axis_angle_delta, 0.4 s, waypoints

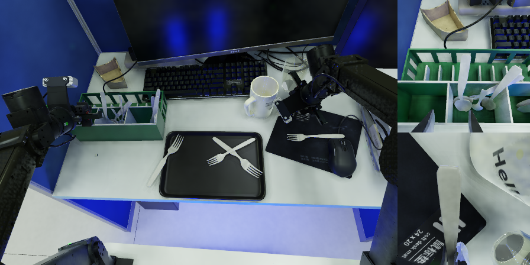R 474 -205 55, 28 17 -95, 81 49 33, 7. L 363 386 192, 78 2 -63, 3 -100 2, 28. Camera -2 3 723, 49 11 -87, 7 -99 -9

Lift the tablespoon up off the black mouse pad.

right position: 0.3 0.2 1.0; rotation: 0.53 -0.82 0.21 1.9; gripper: 0.0
left position: 0.0 0.0 0.0; gripper: 2.8
